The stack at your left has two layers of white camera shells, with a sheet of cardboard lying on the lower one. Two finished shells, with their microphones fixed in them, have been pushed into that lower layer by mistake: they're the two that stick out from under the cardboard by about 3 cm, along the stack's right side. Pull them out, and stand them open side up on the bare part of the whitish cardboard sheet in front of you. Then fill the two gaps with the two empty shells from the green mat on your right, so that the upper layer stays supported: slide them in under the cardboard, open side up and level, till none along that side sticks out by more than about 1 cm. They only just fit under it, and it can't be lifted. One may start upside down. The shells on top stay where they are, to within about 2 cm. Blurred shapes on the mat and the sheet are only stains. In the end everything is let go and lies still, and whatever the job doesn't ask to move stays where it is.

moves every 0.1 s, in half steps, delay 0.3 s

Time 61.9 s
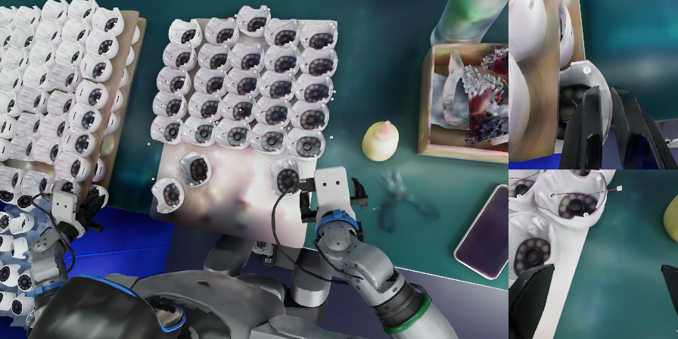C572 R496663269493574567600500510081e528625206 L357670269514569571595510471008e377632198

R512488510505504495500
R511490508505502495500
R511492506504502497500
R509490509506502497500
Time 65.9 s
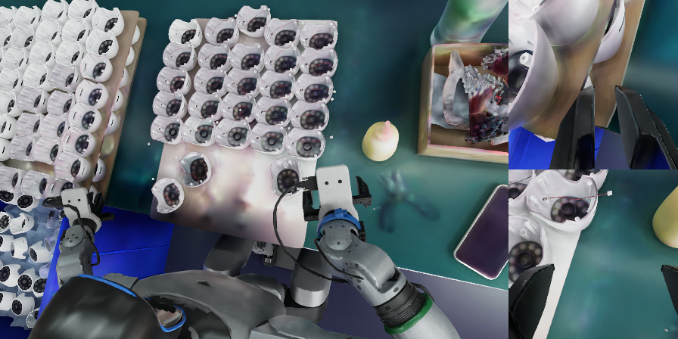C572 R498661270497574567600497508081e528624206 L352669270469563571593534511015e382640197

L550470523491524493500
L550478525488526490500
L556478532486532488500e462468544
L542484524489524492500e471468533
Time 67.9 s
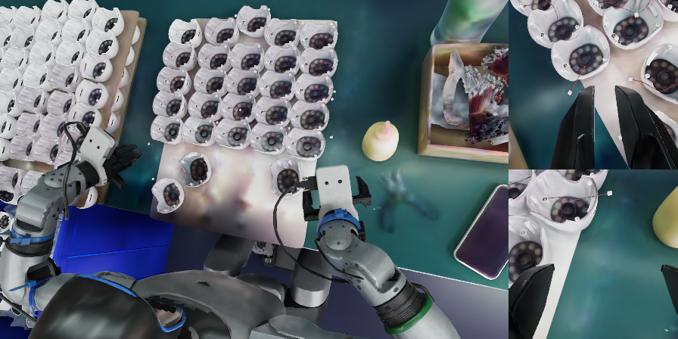C572 R498661270497574567600497508081e528624206 L397648290536577553577507437015e368617226

L570502495501524492500
L574500497503526493500
L575506488505526493500
L576508484507524493500
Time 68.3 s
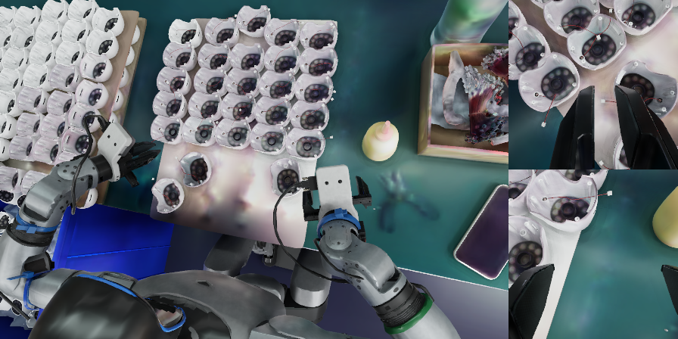C572 R498661270497574567600497508081e528624206 L410648291548576544565503424015e370611231

L580508481509524493500
L553502490505514493500
L551500492509512493500
L559502487511514494500
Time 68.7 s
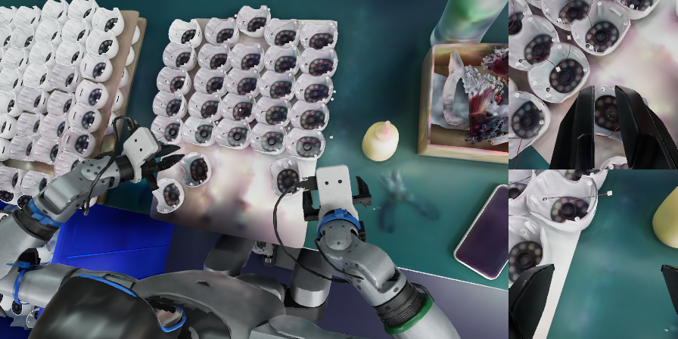C572 R498661270497574567600497508081e528624206 L424650287556575536550503414015e373602236

L574508478514520496500
L553494492513514494500e516500524
L553494492513512492500e510514525
L559496491516516496500
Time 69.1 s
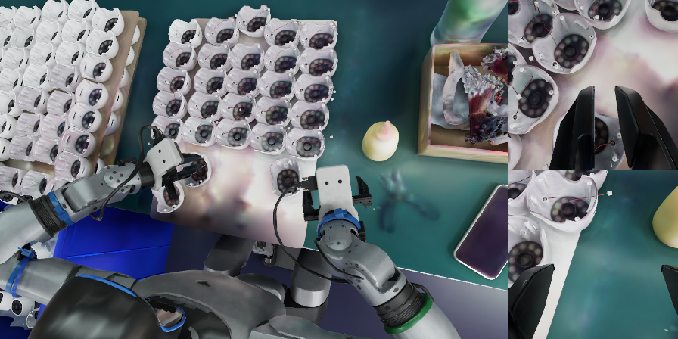C572 R498661270497574567600497508081e528624206 L434654283561574530541504409015e379596241

L576502482520522497500
L555488500520516497500
L548466509531516489500
L531458519531512489500
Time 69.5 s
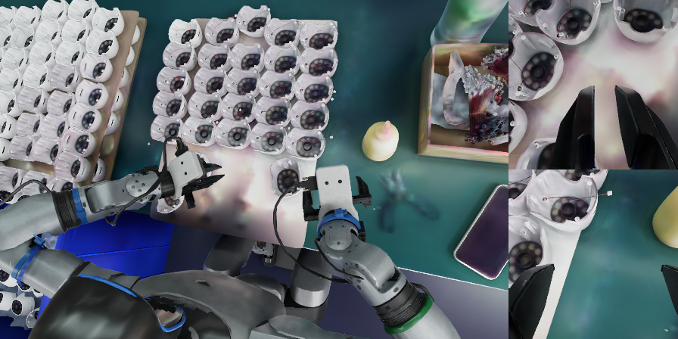C572 R498661270497574567600497508081e528624206 L443659277564572525534502406015e382598247

L516480510517506493500e493524497
L506482515512502498500e495514497
L503484518510500500500
L503480518512502500500
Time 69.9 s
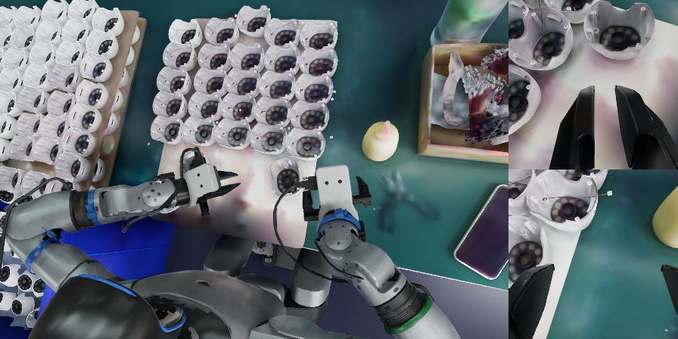C572 R498661270497574567600497508081e528624206 L450658274569568523526507404015e381607249

L500490512508500501500
L497498507
L497500507
L499500504
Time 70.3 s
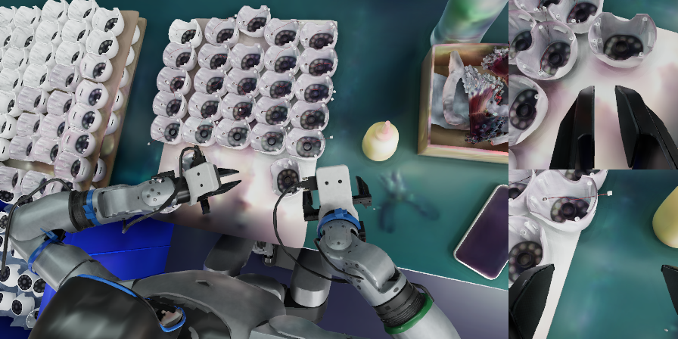C572 R498661270497574567600497508081e528624206 L452656275570566525525511404015e381608249

hold
hold
hold
hold
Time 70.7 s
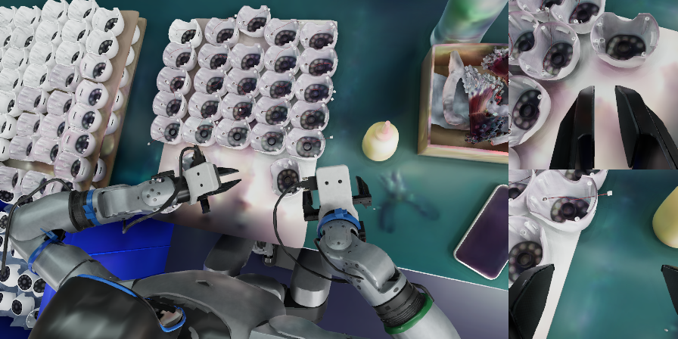C572 R498661270497574567600497508081e528624206 L451656275570566526525512404015e381608249

L498500500e500498498
L492500503500498502500e498496498
L483502509503496506500e495492495
L474502514504494510500e495490491
L463504520506490513500e492486489
L453504523507488517500e490484485
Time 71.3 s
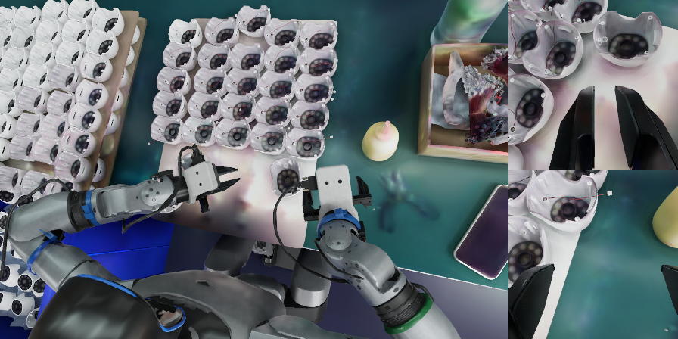C572 R498661270497574567600497508081e528624206 L450656276569566528525513404015e380608248

L443504525507484519500e489482479
L435504526507480519500e486484476
L429502525507478519500e484486472
L425502524507476517500e483490468
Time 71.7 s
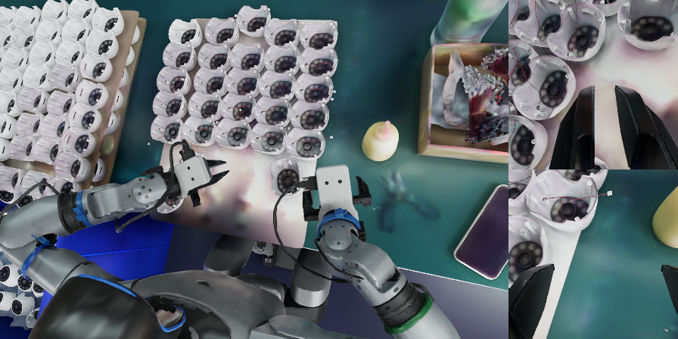C572 R498661270497574567600497508081e528624206 L444655281562570536530521407015e379605246

L422500522506474515500e481494467
L420500519504472514500e480498465
L423498514504470510500e480504463
L429498511503470506500e482512464
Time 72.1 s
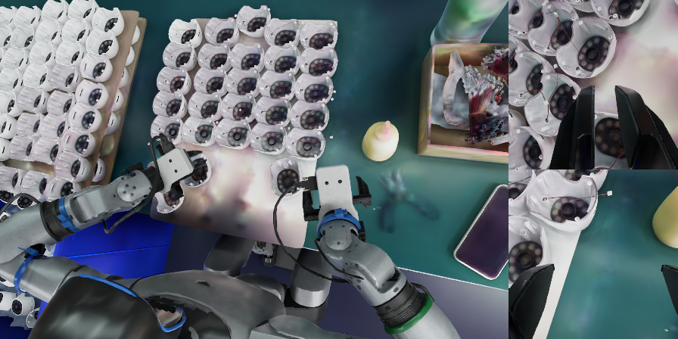C572 R498661270497574567600497508081e528624206 L431653286548573549541530414015e376603241

L438500508502472502500e483522466
L449506500499474496500e483534468
L460526488491474493500e484546472
L472548474482480491500e489552481
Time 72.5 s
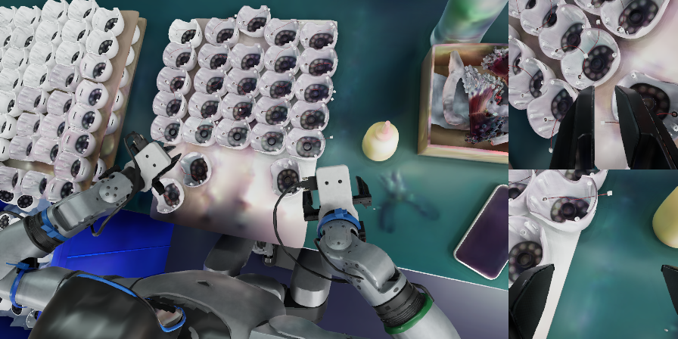C572 R498661270497574567600497508081e528624206 L417651290535572560555537425015e372604233

L487554472480486487500e492552489
L508544476483492484500e497556496
L530534483485498484500e504558510
L548536480485506484500e509560519
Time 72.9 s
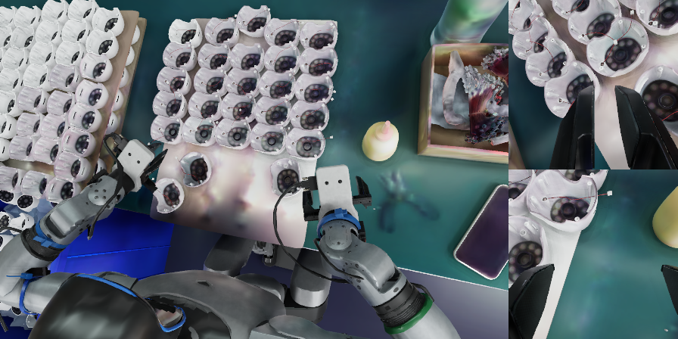C572 R498661270497574567600497508081e528624206 L410651290530569566569532435015e369612229

L563540474483512482500e514556524
L575534472483520484500e519554531
L584524471486526488500e525548541
L592518467488530490500e529544546
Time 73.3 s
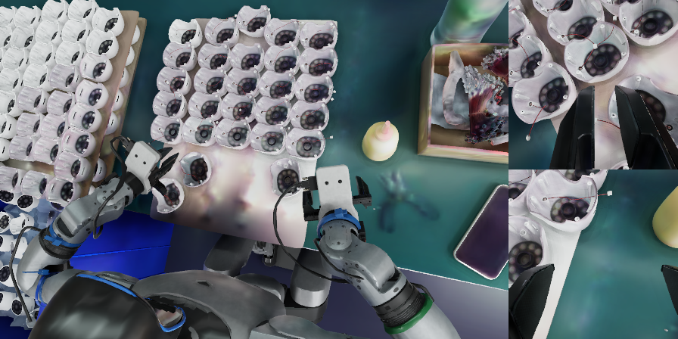C572 R498661270497574567600497508081e528624206 L416655289539567563573519434015e370624230

L593516461491534493500e534536547
L595510457493538495500e536530549
L590506454496540501500e538520551
L584502453501542504500e541514552
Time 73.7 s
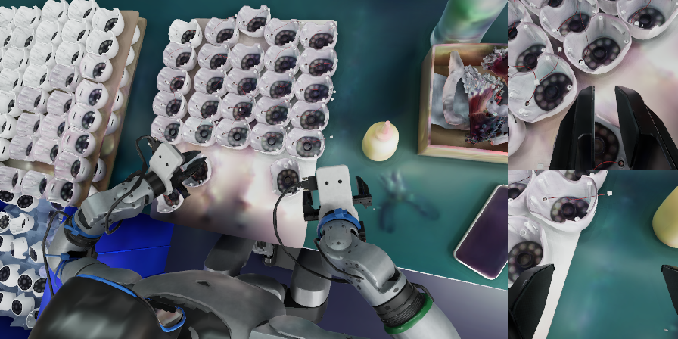C572 R498661270497574567600497508081e528624206 L432657287555564554564509424015e375633237

L575502448503542506500e540508548
L565502449503540508500e539502544
L556498455507536509500e539496543
L546500456508534511500e536494539
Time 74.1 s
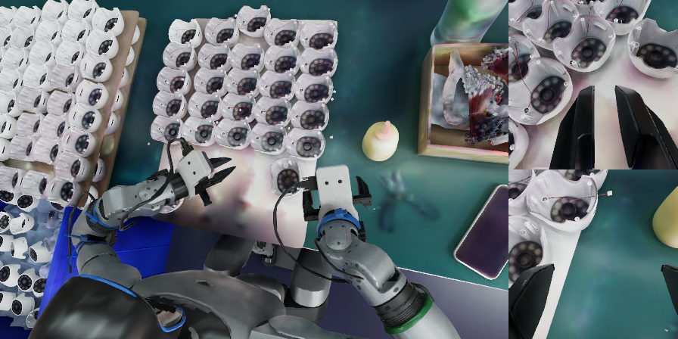C572 R498661270497574567600497508081e528624206 L449656280568562539544508411015e382637247

L536502458508530511500e532492534
L529504465508526511500e526490526
L522504470508520511500e522490523
L515506477505516509500e517492516
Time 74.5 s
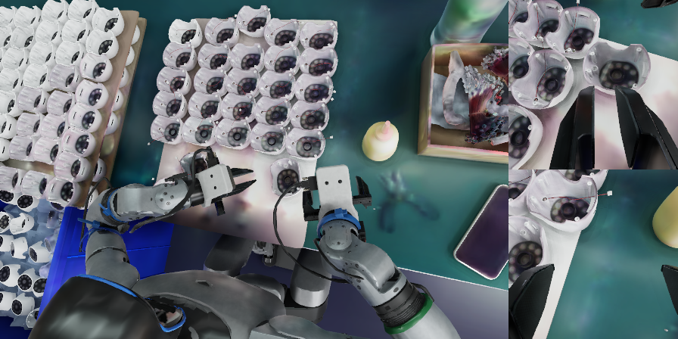C572 R498661270497574567600497508081e528624206 L461654274574562527524513404015e389638254

L505506483503510506500e507496509
L500504490501506504500e500498502
L499502496
hold
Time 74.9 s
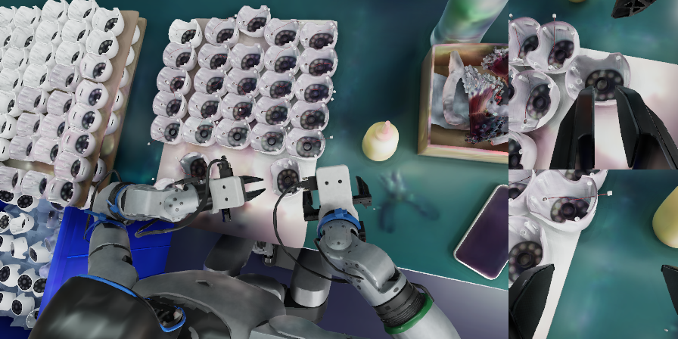C572 R498661270497574567600497508081e528624206 L465654269574564521512518402015e394636258

hold
hold
hold
hold
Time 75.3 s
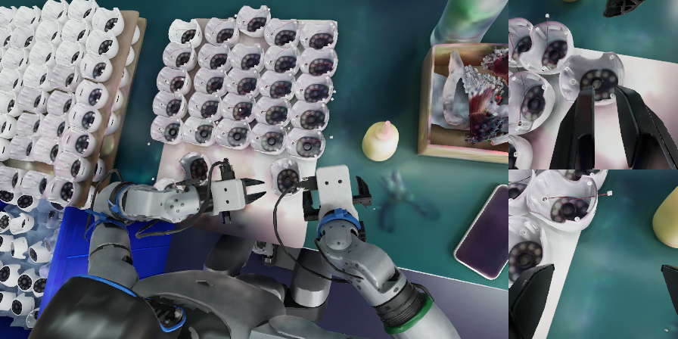C572 R498661270497574567600497508081e528624206 L465654268574565519510518402015e394636258

L513524492502500500506
L526548484502500500506
L524544486
L523540492
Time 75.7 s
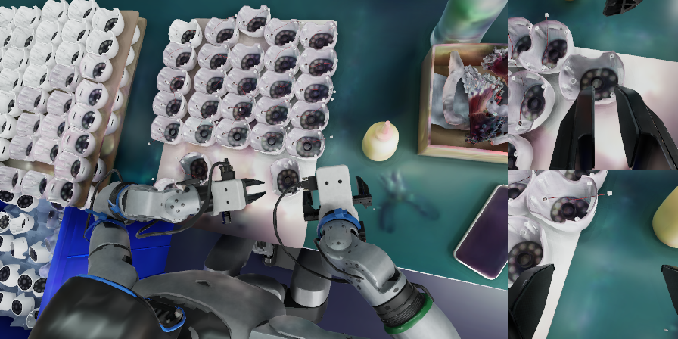C572 R498661270497574567600497508081e528624206 L465655268573565520510519402016e394637258

L523540492
L525540490502502500500
L519530491e506506497
L518522497
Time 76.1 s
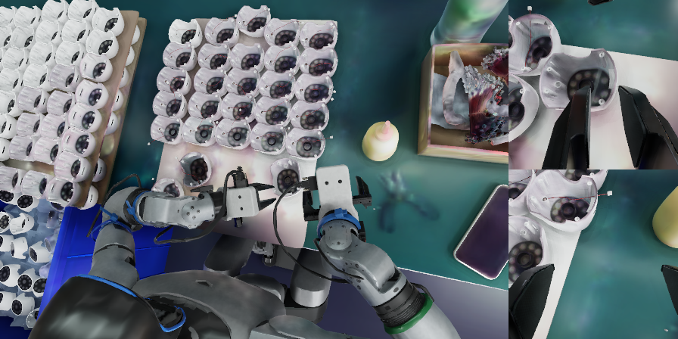C572 R498661270497574567600497508081e528624206 L468661266573565520510520402020e396641257

L518518499
L517514503
L514510502
L512508502
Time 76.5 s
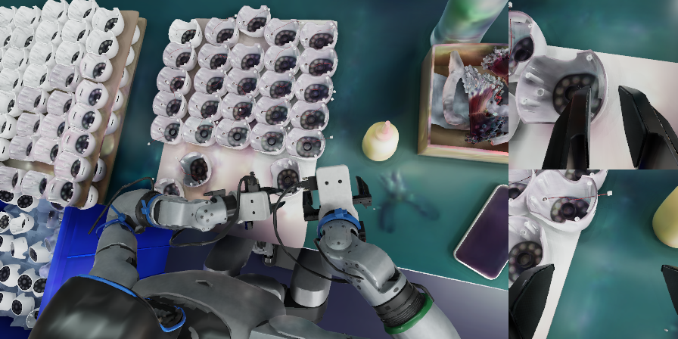C572 R498661270497574567600497508081e528624206 L472668265573565520509520403020e399643256

L512506500
L512504502
L512504500
L512504500
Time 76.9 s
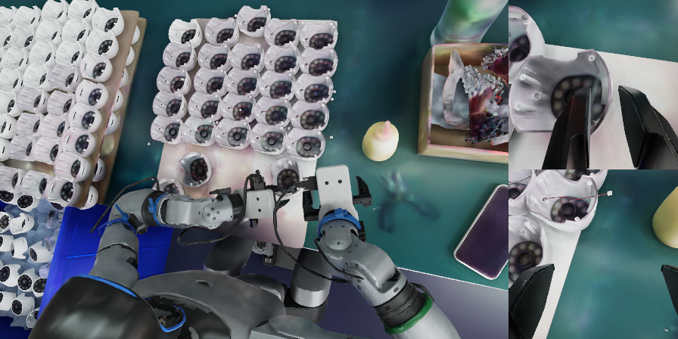C572 R498661270497574567600497508081e528624206 L474670266572566521509521403020e400643256

L510502498
L506498499
L504496497
L506496497
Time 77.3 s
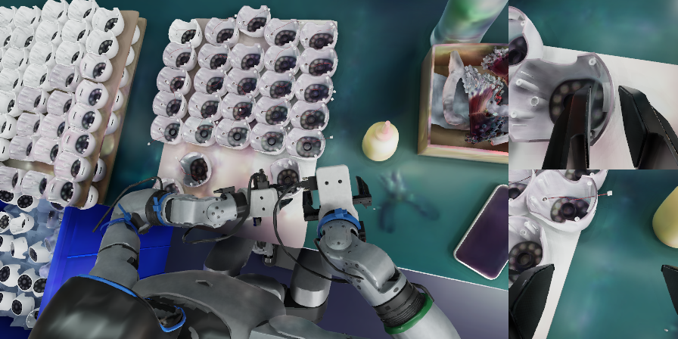C572 R498661270497574567600497508081e528624206 L475672267572566521509521403020e401644256

L505496495
L504496497
L504496497
L504496497
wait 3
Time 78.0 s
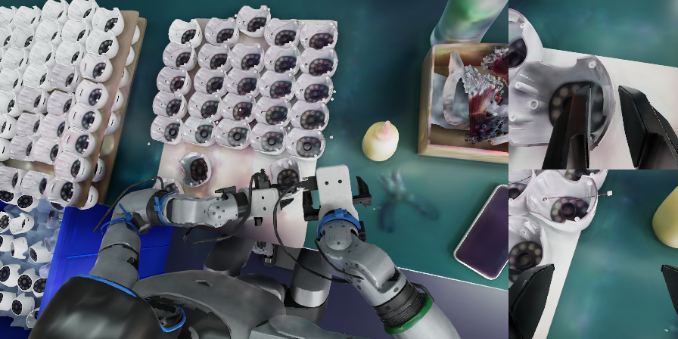C572 R498661270497574567600497508081e528624206 L476671267573565520509520403020e401644256

L502498498500500498480
L503498495500500498480
L501498496500500500493
L501500496498500500493
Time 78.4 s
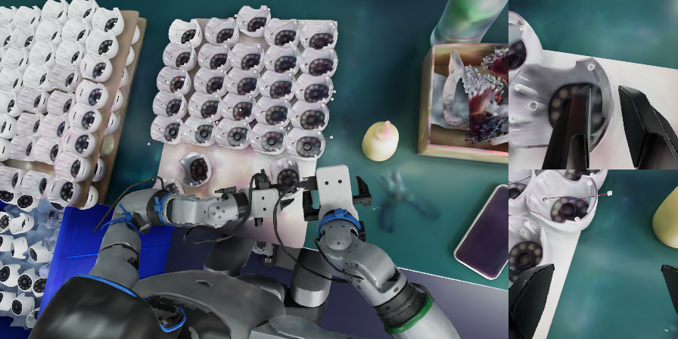C572 R498661270497574567600497508081e528624206 L476671267573565520509521403014e401644256

L498468498498498500493
L496432501
L474430514498490498493
L450448528496482499493
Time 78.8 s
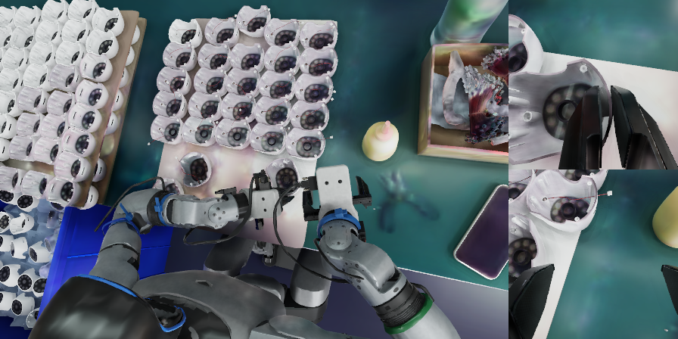C572 R498661270497574567600497508081e528624206 L476670267573565521509521403008e402644257

L443466535495480497493
L441476539497478496493e440472493
L438484544497476494493e435470486
L436486544495474493493
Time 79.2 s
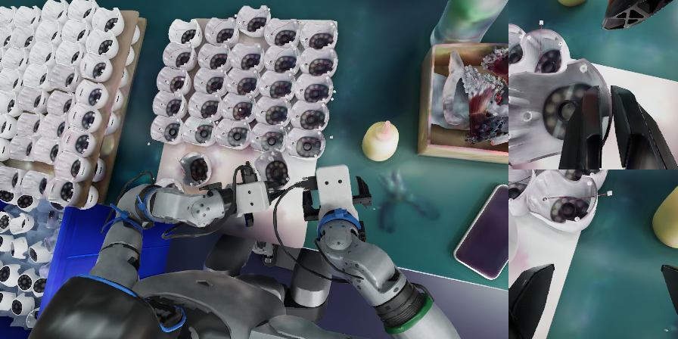C572 R498661270497574567600497508081e528624206 L473660269573563525515520403008e403643258

L462488528497482492493
L460486530499482492493
L451488538497478492493
L435488549497472494493
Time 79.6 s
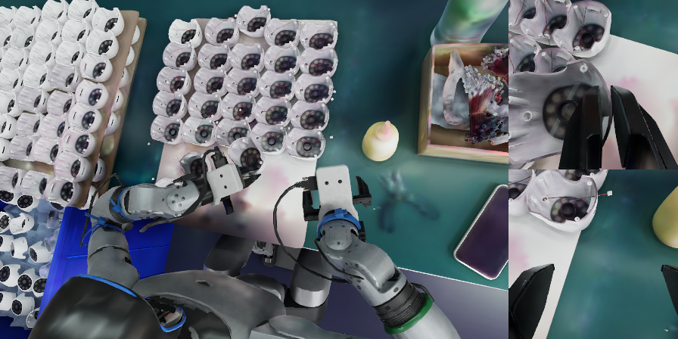C572 R498661270497574567600497508081e528624206 L461657277570563535529519406008e391638255

L457486537499480494493
L453490538499480494493
L442490541499476494493
L425490550499470496493
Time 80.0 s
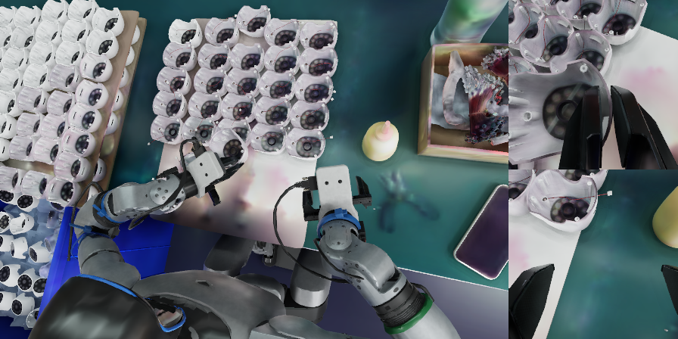C572 R498661270497574567600497508081e528624206 L452655283566561544543517411008e384635250

L449486538501480496493
L447488535501480496493
L435494534500476498493
L418494543500470500493
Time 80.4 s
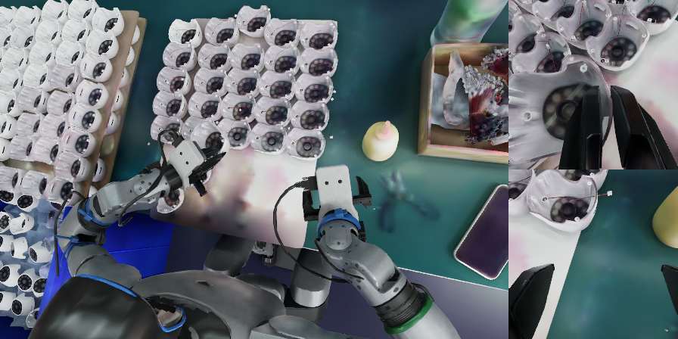C572 R498661270497574567600497508081e528624206 L443654288562561550553514416008e379633245

L444488533504478497493
L442490527504480499493
L429494525502478500493e481468467
L411496528500472502493e480466463
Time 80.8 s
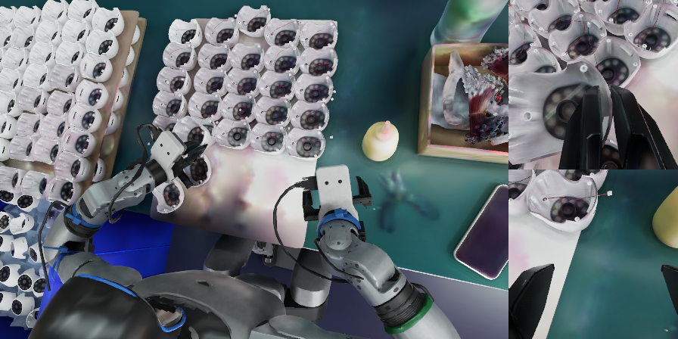C572 R498661270497574567600497508081e528624206 L431654294555561557565512425008e374629239

L441490525504480499493
L442492517504482501493
L429498511503480504493
L410504510501476508493
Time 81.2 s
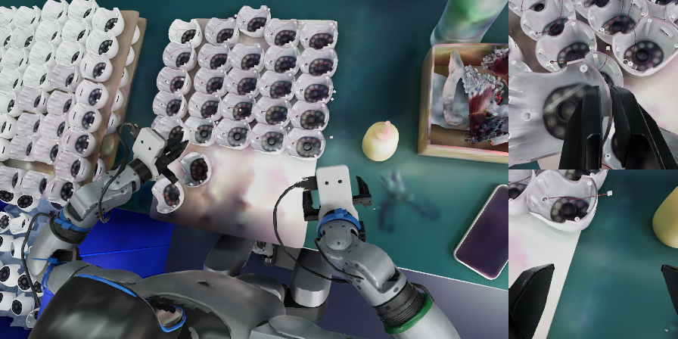C572 R498661270497574567600497508081e528624206 L421655296548562562573511433008e371625234

L438490516507484505493
L439494510505484505493
L427502501503482506493
L410510496501478508493
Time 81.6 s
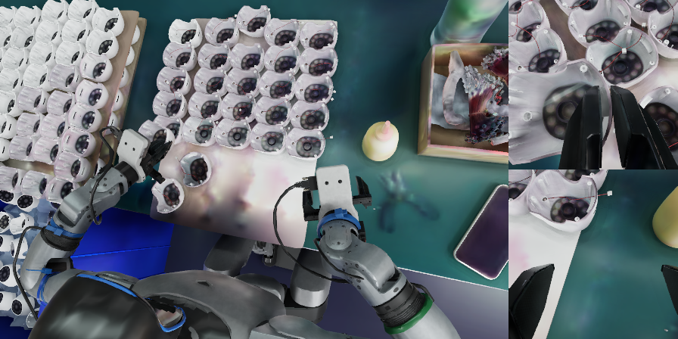C572 R498661270497574567600497508081e528624206 L410657296540563566580511441008e370624229

L436500502503486508493
L438500504503486508493
L435506500501486508493
L429512497501484508493
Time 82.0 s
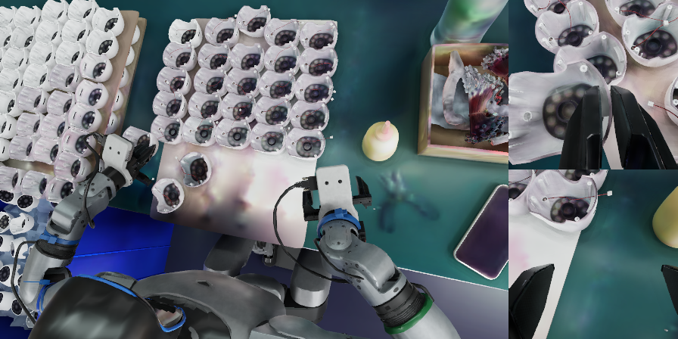C572 R498661270497574567600497508081e528624206 L397658295530564570586513451008e369625222

L439508499501488508493
L454512501501492506493
L466516501501494504493
L472522500
